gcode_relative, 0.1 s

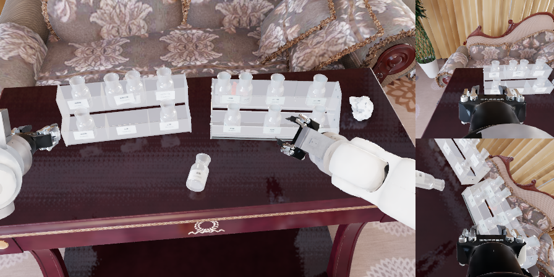R 651 -218 109, 79 27 -55, 61 -45 65, 51. L 582 321 200, 85 7 -53, 8 -100 0, 53. Camera -3 -11 838, 65 -2 -76, -2 -100 1

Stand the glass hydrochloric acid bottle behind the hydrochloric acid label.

T1 G91 G1 X-12.0 Y23.1 Z-0.9 A-7.7 B1.3 C6.6 S65.9
T2 G91 G1 X0.0 Y0.0 Z0.0 A0.0 B0.0 C0.0 S53.8
